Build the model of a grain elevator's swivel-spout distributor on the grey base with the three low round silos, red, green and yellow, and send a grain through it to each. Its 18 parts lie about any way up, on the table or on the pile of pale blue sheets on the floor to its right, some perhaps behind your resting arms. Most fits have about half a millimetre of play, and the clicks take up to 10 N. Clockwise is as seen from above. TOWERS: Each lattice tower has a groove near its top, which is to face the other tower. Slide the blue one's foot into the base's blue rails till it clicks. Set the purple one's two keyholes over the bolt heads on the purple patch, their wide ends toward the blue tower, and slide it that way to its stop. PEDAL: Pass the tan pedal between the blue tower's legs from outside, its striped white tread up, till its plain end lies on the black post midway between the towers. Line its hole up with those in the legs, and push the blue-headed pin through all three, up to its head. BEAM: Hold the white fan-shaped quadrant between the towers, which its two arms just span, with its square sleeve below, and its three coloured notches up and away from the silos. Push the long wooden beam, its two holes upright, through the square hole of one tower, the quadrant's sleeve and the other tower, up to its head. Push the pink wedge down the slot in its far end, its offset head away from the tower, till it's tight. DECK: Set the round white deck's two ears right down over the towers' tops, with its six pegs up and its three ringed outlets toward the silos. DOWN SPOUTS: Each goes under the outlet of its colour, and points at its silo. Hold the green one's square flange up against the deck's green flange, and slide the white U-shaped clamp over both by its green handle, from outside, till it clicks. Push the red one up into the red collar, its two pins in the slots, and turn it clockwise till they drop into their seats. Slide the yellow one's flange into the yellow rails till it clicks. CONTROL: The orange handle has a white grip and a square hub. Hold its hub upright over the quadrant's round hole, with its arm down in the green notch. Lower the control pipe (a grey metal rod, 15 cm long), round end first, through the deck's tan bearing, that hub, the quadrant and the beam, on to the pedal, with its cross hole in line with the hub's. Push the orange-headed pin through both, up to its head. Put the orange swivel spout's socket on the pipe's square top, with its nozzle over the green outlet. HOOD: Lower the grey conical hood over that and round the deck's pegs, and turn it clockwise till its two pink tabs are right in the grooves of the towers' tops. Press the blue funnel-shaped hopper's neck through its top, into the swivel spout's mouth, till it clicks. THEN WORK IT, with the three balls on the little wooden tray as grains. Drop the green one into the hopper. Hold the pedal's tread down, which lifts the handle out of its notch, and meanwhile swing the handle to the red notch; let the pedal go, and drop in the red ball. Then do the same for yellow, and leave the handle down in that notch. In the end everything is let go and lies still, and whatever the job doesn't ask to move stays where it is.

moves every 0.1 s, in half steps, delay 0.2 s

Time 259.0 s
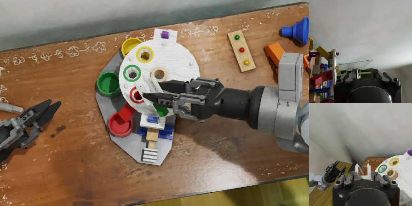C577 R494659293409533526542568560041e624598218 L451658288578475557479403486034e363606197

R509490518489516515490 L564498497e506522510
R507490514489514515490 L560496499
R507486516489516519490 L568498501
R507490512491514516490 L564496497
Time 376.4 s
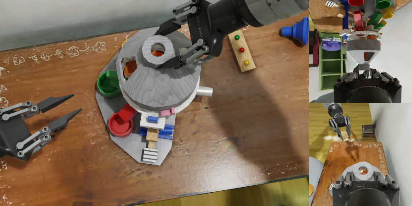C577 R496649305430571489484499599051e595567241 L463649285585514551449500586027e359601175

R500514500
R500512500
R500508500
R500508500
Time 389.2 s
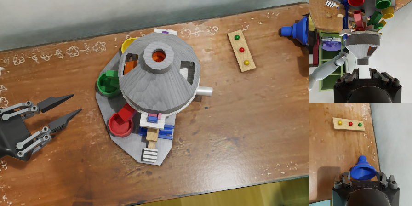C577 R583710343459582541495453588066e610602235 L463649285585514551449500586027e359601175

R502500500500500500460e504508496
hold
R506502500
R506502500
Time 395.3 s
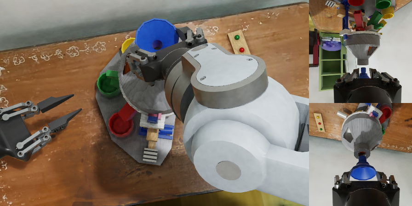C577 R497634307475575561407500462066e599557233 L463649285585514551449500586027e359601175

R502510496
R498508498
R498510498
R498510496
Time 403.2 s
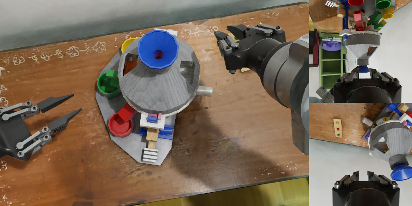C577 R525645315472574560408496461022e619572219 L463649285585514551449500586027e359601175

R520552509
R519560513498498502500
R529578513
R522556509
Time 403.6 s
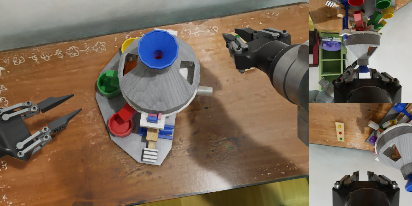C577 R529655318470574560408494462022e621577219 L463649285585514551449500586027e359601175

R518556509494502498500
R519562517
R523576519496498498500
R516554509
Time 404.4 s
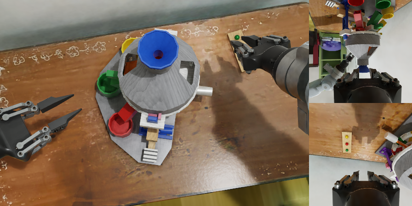C577 R537677323471577557408494461022e619584223 L463649285585514551449500586027e359601175

R513550517494498496500
R513556525494496494500
R521566529494496492500
R519552517496498494500
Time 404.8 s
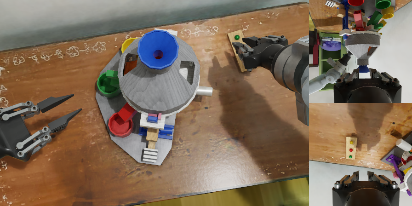C577 R540688327472579554409496459022e617588227 L463649285585514551449500586027e359601175

R515540517496498496500
R511536519494498496500
R513534519496498494500
R511528516
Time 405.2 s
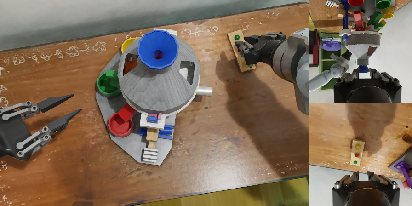C577 R543697332474582551410498457022e613591232 L463649285585514551449500586027e359601175

R506524510496498498500
R506518510
R504514510498498498500
R506516508
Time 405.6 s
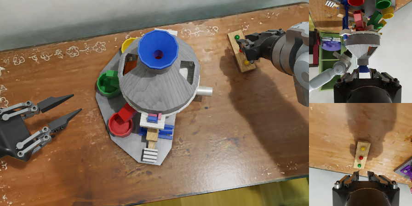C577 R545701335475584549410499456022e610592235 L463649285585514551449500586027e359601175

R504518506498498498500
R504518506498498496500
R502512504
R498506500
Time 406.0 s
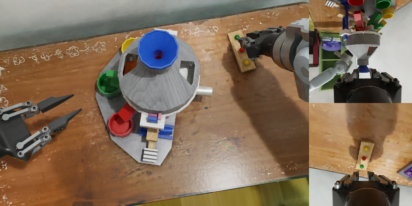C577 R546704337476584548411500455022e608593237 L463649285585514551449500586027e359601175

hold
R498504498
R498504498
R500504498
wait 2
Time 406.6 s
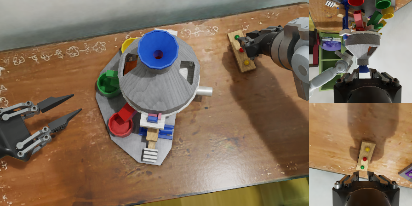C577 R546705337476585548411500455022e607593238 L463649285585514551449500586027e359601175

hold
R498514504
R496526508
R496530506498502500500
R498522504
R496516506
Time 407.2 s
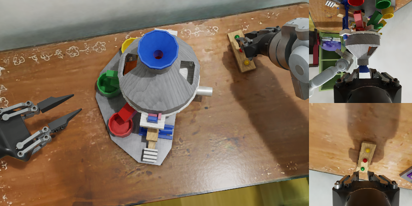C577 R546708338476585547411500455022e606595239 L463649285585514551449500586027e359601175

R496512508
R494512506
R496508506
R496508506
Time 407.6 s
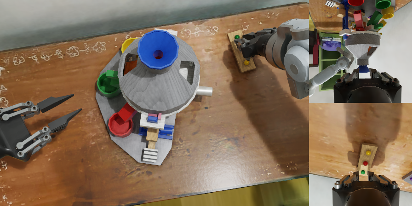C577 R546711339477585547410500456022e604597241 L463649285585514551449500586027e359601175

R496510508
R496508506
R496506500500500500478
R498506496500498500478
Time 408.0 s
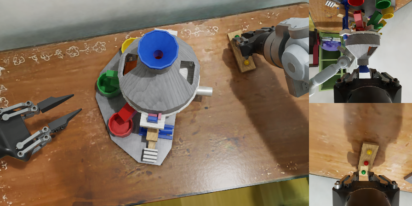C577 R545712340477585547410500456022e603598241 L463649285585514551449500586027e359601175

R498506494498498500487
R498504494498500502489
R498504494498500500489
R498504494500500500489
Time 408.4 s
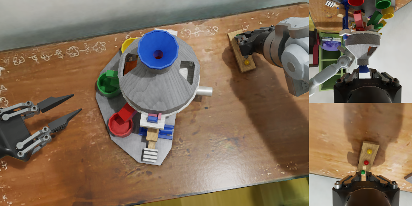C577 R545713341476585548411500455011e602598242 L463649285585514551449500586027e359601175

R498504494
R498504494
R500504496
R502504496
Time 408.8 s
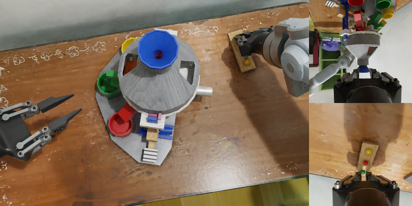C577 R545713341476585548411500455011e603598242 L463649285585514551449500586027e359601175

R502504496
R500504496
R500504498
R502504496
R502504496
R502504498
R502504498
R500504496
R500504496
R502474498
R502444498
R492404498
R480380497504498504490
R468372492506496506490
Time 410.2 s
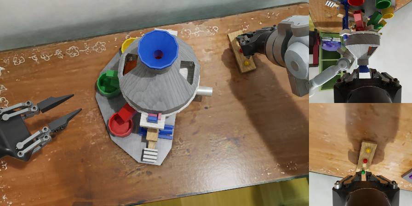C577 R545707339477586546411500455011e604595240 L463649285585514551449500586027e359601175

R467374488508496504490
R459380478508496504490
R453380474506496504490
R447384471506496504490
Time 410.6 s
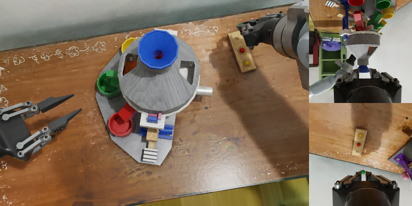C577 R541685336475584548411500454011e610585235 L463649285585514551449500586027e359601175

R442386469508496504490
R438392463506494504490
R436394459506494504490e497442480
R434398457508494504490e493438482
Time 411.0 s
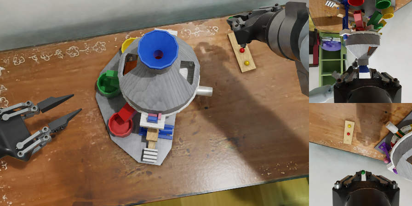C577 R531665329472582550412499452011e612577230 L463649285585514551449500586027e359601175

R432404455508494502490
R425414450508494504490
R419416446508494504490
R425440448508494504490
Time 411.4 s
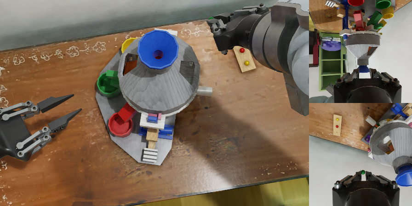C577 R518647320469579552413499450011e611567227 L463649285585514551449500586027e359601175

R434458457508492504490
R446476463506494502490e482468501
R457478472504496502490e480468501
R471498479
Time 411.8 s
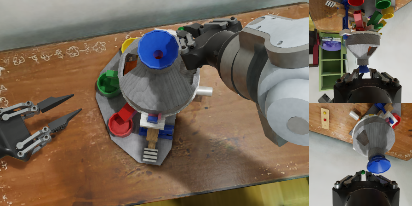C577 R505637311465576554415498447011e609562227 L463649285585514551449500586027e359601175

R481512489504498500490
R483520487
R487518489
R492514492
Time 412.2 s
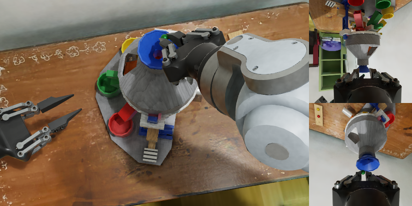C577 R499637308463574556416499446011e606559228 L463649285585514551449500586027e359601175

R494514494
R494514494
R494514494
R494514496
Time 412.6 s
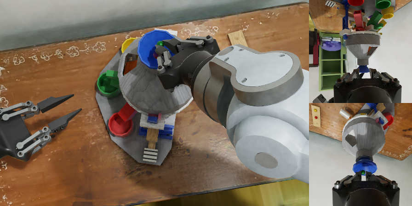C577 R498640306463574556416499445011e606560229 L463649285585514551449500586027e359601175

R496510496
R498506498
hold
hold
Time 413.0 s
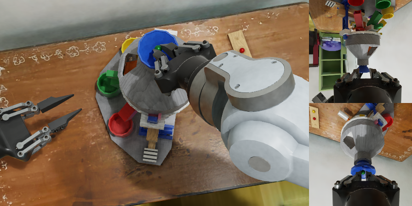C577 R497642306463575555416499445011e605561230 L463649285585514551449500586027e359601175

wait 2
R498498500500500500514
R498498500500500500513
R500498500500500502511
hold
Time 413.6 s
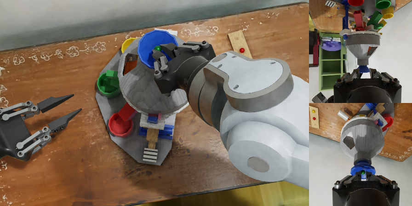C577 R497642306463575555416499445016e605561230 L463649285585514551449500586027e359601175

hold
hold
hold
hold
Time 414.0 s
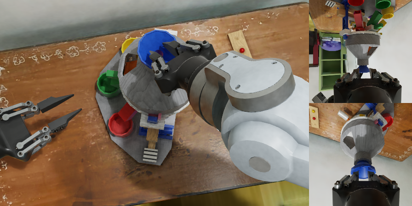C577 R497642306463574556416499445023e605561230 L463649285585514551449500586027e359601175

hold
hold
hold
hold
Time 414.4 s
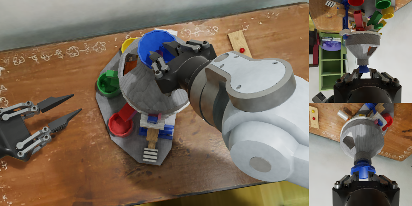C577 R497642306463574556416499445023e605561230 L463649285585514551449500586027e359601175

R502482500 L518524493496504508472
R504462500 L535548486493508516472
R504450502502498500500 L541548484493510516482
R526460503502488498509 L541548484493510518500
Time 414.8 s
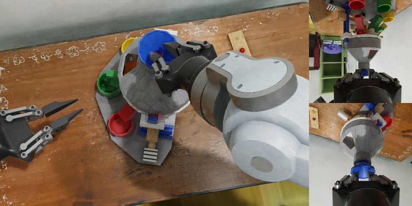C577 R497641305463575555416499445023e606561229 L465653284585519549450499587009e359602176

R550472500500478496509 L541552484493510520500
R564478505498480496506 L541546482493510516500
R560496505498482498500 L539548482493508516500
R558510503498480498500e530504461 L539554480493510520500
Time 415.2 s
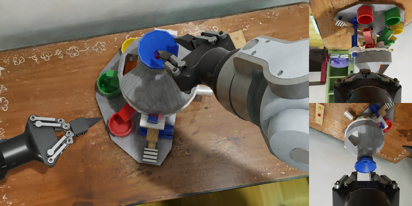C577 R503634304458576550424500435030e611561223 L473664281585533542457498590000e360608180

R556522499496480496500e520494465 L539550478493510518500
R556532503498480494500 L539550480493510518500
R554546503498478496500 L539556478491510520500
R548550500496482498500 L535546480493510516500
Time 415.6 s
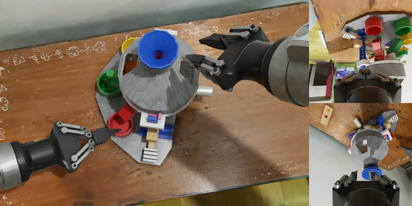C577 R513637303452577541436501423031e617563216 L480676277581547534463497593000e362614186

R542558500496482498500e498490496 L531544480493510516500e517540529
R536562500498480496500e488484507 L529550479493510518500e522544533
R544568502498482492500 L531548480493510516500
R534568500498482496500 L527546483493508516500
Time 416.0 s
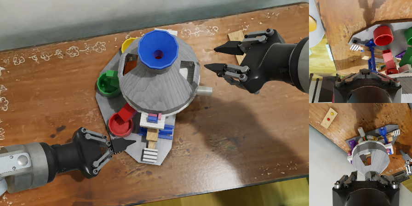C577 R520646302446578532450501414031e619565215 L486686272576560525470498595000e365621193

R528574499496480496500 L523546485493508516500
R526576499496482496500 L521544483495508514500
R522574501496482496500 L512540491496504508500
R520578497496480494500 L504536496
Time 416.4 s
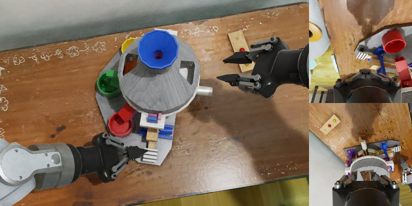C577 R526659302445580523463501407031e618566218 L492696269569570518476499597000e369627200

R518576499498482494500 L498534500
R512574499498484496500 L500522498
R508568500496484496500 L500510500
R504558500496486496500 Le498488510
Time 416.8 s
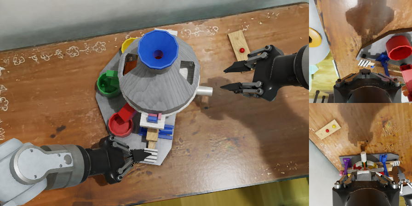C577 R528673301444582514477501403031e614569225 L493702268568572516477500597000e371630202

R504546502498490498500e489526523 Le498486510
R504528502e498520510
R496518504
R490516506
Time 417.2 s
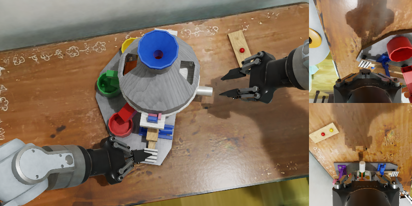C577 R529684300444583507486499401031e611573230 L493703268568572516477500597000e371628203

R488518505
R490514504
R492510506
R492510506
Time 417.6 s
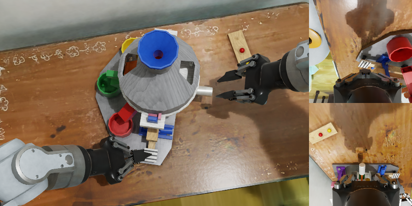C577 R527687300444583507487499401031e610576232 L493703268568572516477500597000e371628203

R492510504
R492510504 Le498488508
R494508506 Le498488508
R496504506
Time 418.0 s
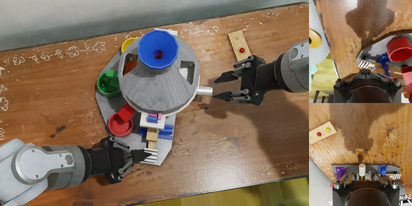C577 R526689301444583507487499401031e609577233 L493703268568571516477500597000e371628203

R498500506
R498498504
R500500504
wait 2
R494508504 L500508500
R490516504 L500516498
R486522501 L500520496
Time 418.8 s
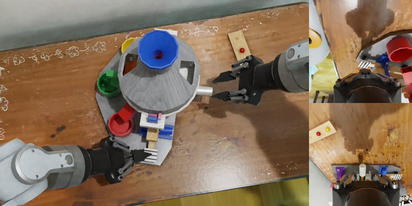C577 R525690301444583507486499401031e608577234 L493703268568572516477500597000e371627204

R488520501502502500500 L500516496
R492514500 L500510498
R492510498 L500508498498500502500
R492510500 L500510496
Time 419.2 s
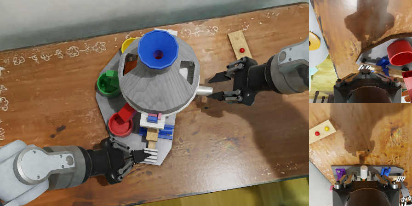C577 R523694302444583508486500401031e607579236 L492705268568571517477500597000e371627204

R492510500 L500510496
R494510502 L498512496
R496506502 L498510496
R498502502500500502491 L496512496
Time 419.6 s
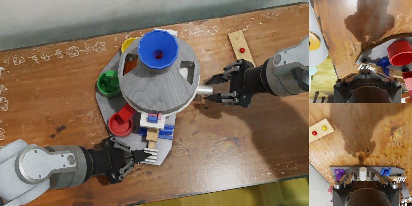C577 R522696302444583508486500401031e606580237 L493706268568572516477500597000e371628205

R498500502500500502491 L496516494e500494506
R500500500500500500493 L496514494e500494506
L496510496
L496510496
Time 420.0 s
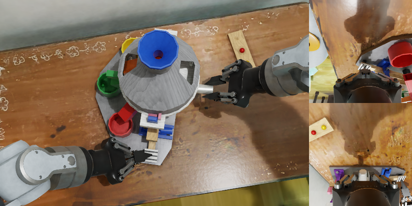C577 R522696302444582508486500401023e606580237 L493707268568571517477500597000e371627205

L496510496
L496510496
L496510496
L496510496
L496510496
L496510496
L496510496
L496510496
L496510496
L496510496
R503500514500488496500 L496510496
R503500526500476490500 L496510496
R502500540501472488500 L496510496
R500504538501472488500 L496510496
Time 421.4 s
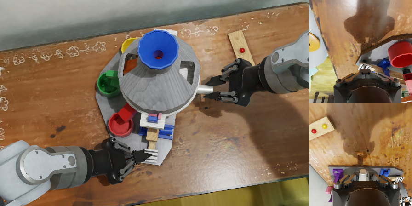C577 R522696302445583504492500400022e604580239 L493707268568571517477500597000e371627205

R500506538501474488500 L496510496
R498504538501474488500 L496510496
R496502538503472488500 L496510496
R494504536504472490500 L496510496
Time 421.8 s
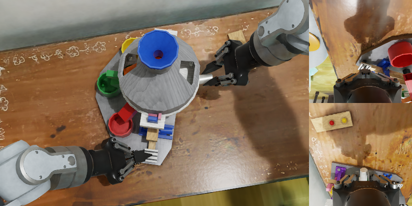C577 R521696309452588494513500401022e592580247 L493707268568571517477500597000e371627205

R492504534504472490500 L496510496
R490504535503472488500 L496510496
R491502522504484494500 L496510496
R491504518504488496500 L494510496
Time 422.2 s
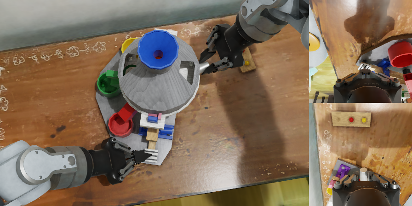C577 R520696315461591486534500406022e580582253 L493707268568571517477500597000e371627205

R495504518504484494500 L496510496
R489502519504482494500 L496510496
R493502512502490496500e482520507 L496510496
R496504510502492496500e488520505 L496510496
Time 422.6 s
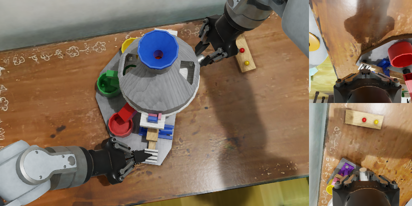C577 R518696319467593485545501411022e573584256 L493707268568571517477500597000e371627205

R488502509502490498500 L494510496
R486502511502488496500 L494510496
R490502508500492498500 L496510496
R492502506502494498500 L496510496
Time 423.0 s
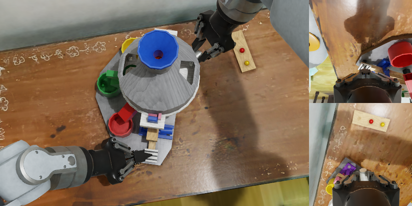C577 R517696321471594484552501414022e569587257 L493707268568571517477500597000e371627205

R494502506502494498500 L496510496
R494502504 L494510496
L494510496
R502504500 L496510496
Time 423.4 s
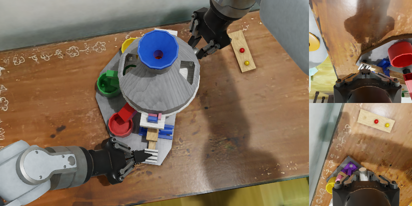C577 R515696322473595483556501417022e566588258 L493707268568571517477500597000e371627205

L496510496
L496510496
L494510496
L494510496
L496510496
L496510496
L496510496
L494510496
L494510496
L496510496
L496506496
L496502496
L498498498
L498494498
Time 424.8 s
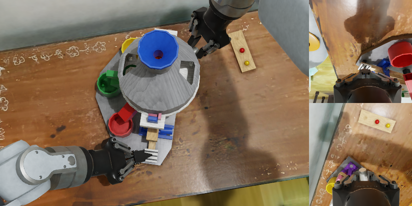C577 R515696322474595483556501417022e565588258 L493707268568571516477500597000e371627205

L500492498
L500490498
L500494498
R500500500500500500508 L500492498
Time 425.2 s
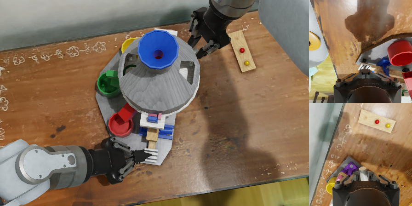C577 R516696322474595483556501417022e565588258 L493706268567572516476500597000e371626205

R500500500500500500508 L502488498
R500500500500500500506 L502484500
L502488498
Re508508500 L500494498
